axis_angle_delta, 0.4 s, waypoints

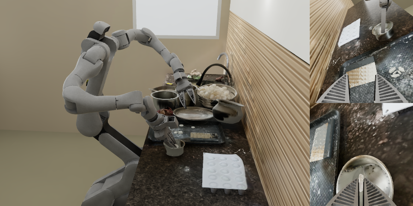R 282 -264 39, 41 41 -81, -1 -89 -46, 8. L 351 54 154, 30 -79 -54, -87 1 -50, 52. Base. Camera 370 -1748 816, -12 93 -34, 99 13 0

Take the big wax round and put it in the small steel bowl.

right position: 0.4 0.2 -0.5; rotation: 0.71 -0.36 -0.60 0.3; gripper: 0.3
left position: -0.5 0.3 -0.3; rotation: 0.06 1.00 0.06 0.9; gripper: 5.3
base: 0.0 0.0 0.0
